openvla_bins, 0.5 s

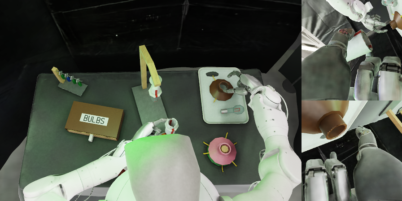R 382 -78 1222, -58 10 81, -37 85 -37, 67, tips -57 -56 200, -55 -136 200, -26 -78 97, -6 -80 91, 13 -86 81. L 83 127 1052, 98 0 20, -11 -83 54, 40, tips -48 73 196, -48 124 197, -25 79 97, -4 81 92, 15 86 82. Camera 1169, 0 -40 -92

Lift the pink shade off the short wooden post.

100 168 115 134 106 126 188 128 128 128 128 128 128 128 128 128 128 128 128 128 128 128 128 128 128 128 128 128 72 128 128 128 128 128 128 128 128 128 128 128 128 128 128 128
